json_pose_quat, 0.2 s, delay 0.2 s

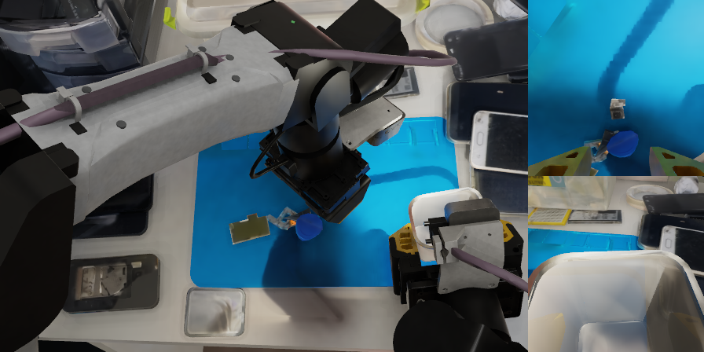R 236 -85 49, 93 11 -36, 13 -99 3, 63. L 278 41 55, 0 -3 -100, -69 -72 3, 34. Camera -1 -2 702, 41 15 -90, 6 -99 -13
{"right": {"position": [0.236, -0.085, 0.049], "rotation": [0.027, -0.821, -0.062, -0.567], "gripper": 0.063}, "left": {"position": [0.278, 0.041, 0.055], "rotation": [0.016, 0.928, -0.371, 0.006], "gripper": 0.034}}

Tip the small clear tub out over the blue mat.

{"right": {"position": [0.231, -0.082, 0.040], "rotation": [0.030, -0.824, -0.062, -0.562], "gripper": 0.059}, "left": {"position": [0.286, 0.038, 0.051], "rotation": [0.004, 0.935, -0.354, 0.003], "gripper": 0.033}}
